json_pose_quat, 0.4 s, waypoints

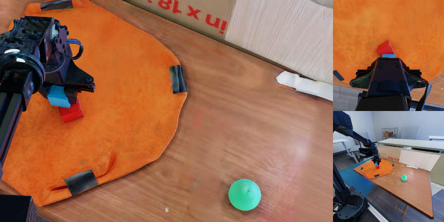R 293 125 51, -1 1 -100, 27 -96 -1, 26. Camera 99 -131 743, 31 16 -94, 45 -89 0
{"arm": {"position": [0.293, 0.125, 0.051], "rotation": [0.004, -0.991, -0.136, 0.006], "gripper": 0.026}}

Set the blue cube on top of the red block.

{"arm": {"rotation": [0.004, -0.991, -0.136, 0.005], "gripper": 0.039}}
